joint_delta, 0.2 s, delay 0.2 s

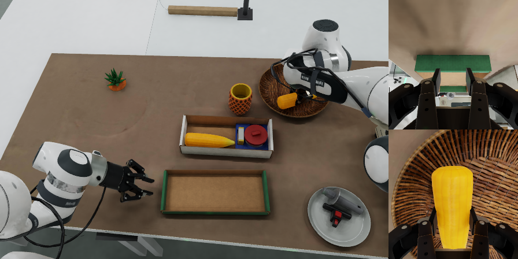R joints 1 39 10 -83 -8 123 -95, 710 -250 40, 0 0 -100, 93 36 0, 47. L joints -12 -21 11 -169 -62 130 -45, 309 248 57, 5 -72 -69, 100 7 0, 40. Camera -4 16 949, 52 10 -85, 10 -99 -6

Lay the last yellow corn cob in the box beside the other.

R502483502505500475502460 L500500500500500500500499
